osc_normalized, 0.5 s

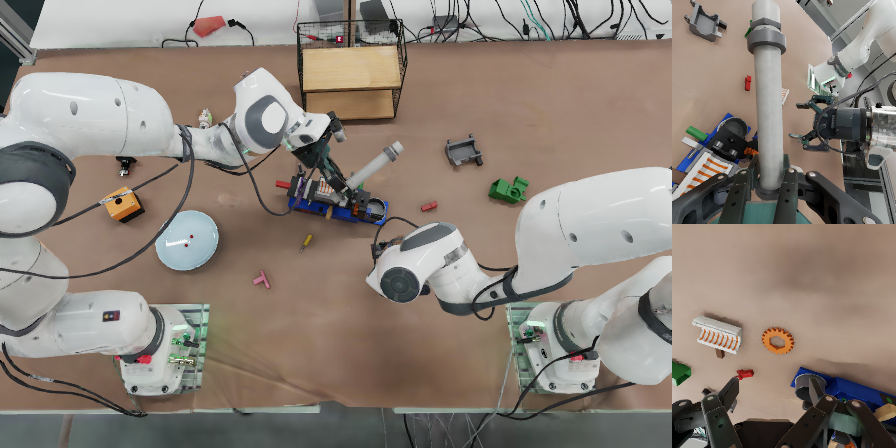R 226 -121 103, 48 -14 -87, -4 98 -18, 83. L 331 21 209, -40 -58 -71, -79 -18 59, 28. Camera -57 34 1055, 33 2 -94, -1 -100 -2

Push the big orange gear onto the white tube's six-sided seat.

[-0.011, -0.078, -0.175, 0.187, 0.191, -0.494, -1.00, 0.000, 0.000, 0.000, 0.000, 0.000, 0.000, 1.00]
